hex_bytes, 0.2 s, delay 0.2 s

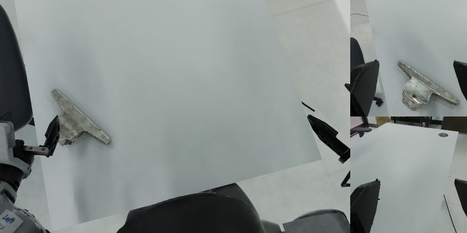R 257 521 142, -61 26 75, 78 2 63, 80. L -252 567 128, 9 43 90, 100 -4 -9, 80. Camera 722, 0 97 23, 100 0 0

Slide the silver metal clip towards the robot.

80080080080080080000075B7FD8646D464E910000
